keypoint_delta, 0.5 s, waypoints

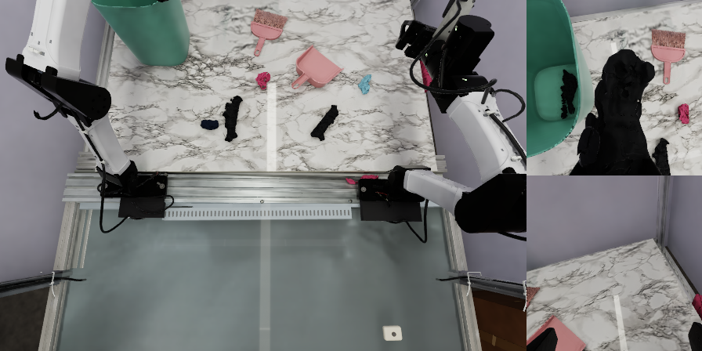R 410 560 518, 4 36 93, 97 22 -12, 94. L -230 493 566, 14 85 51, 98 -5 -20, 35. Camera 812, 1 97 23, 100 -1 0

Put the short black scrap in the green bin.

R500500500500500500500500500 L444503544490499506498498500
